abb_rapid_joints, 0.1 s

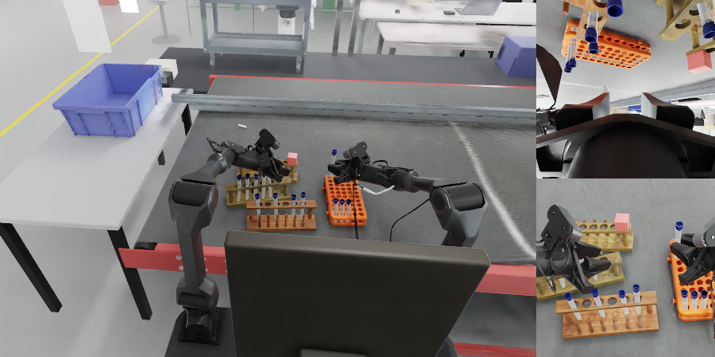R joints 12 89 -54 -70 -29 55, 419 -108 202, 71 63 -32, -67 75 -1, 11. L joints -11 97 -75 -61 48 83, 395 66 211, 38 -75 -54, 89 45 0, 36. Camera -548 135 927, 78 -2 -63, -2 -100 0
T_ROB_R: MoveAbsJ [11.5,88.9,-53.6,-69.6,-29.4,55.2], vmax, fine, tool0;
T_ROB_R: g_MoveTo 11.1;
T_ROB_L: MoveAbsJ [-11.0,96.6,-75.2,-60.7,48.1,83.5], vmax, fine, tool0;
T_ROB_L: g_MoveTo 35.8;

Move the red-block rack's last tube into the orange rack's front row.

T_ROB_R: MoveAbsJ [7.6,85.2,-47.4,-70.0,-33.7,54.6], vmax, fine, tool0;
T_ROB_R: g_MoveTo 0.0;
T_ROB_L: MoveAbsJ [-7.6,94.5,-68.9,-61.3,48.2,86.8], vmax, fine, tool0;
T_ROB_L: g_MoveTo 36.3;
